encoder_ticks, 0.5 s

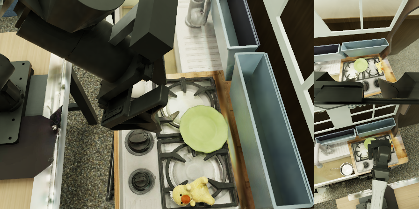R joints -24 70 58 -30 -9 -11, 310 -122 182, 73 -17 -66, -18 -98 4, 73. Camera 303 -299 524, 2 45 -89, 100 -8 -1
1769,2842,2702,1711,1949,1922,73

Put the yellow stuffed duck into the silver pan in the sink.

1645,2913,2635,1813,1886,1841,73
